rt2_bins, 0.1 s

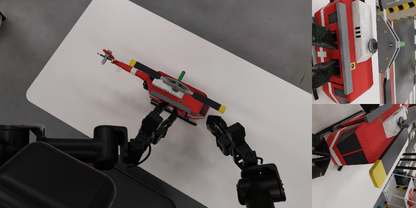R 486 -178 61, 45 68 -57, 84 -55 0, 0. L 441 -31 95, 86 -8 -50, -10 -100 0, 23. Camera 168 -121 1179, 23 13 -97, 49 -87 0

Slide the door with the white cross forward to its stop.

0 128 128 128 128 128 128 253 128 126 128 128 128 128 196
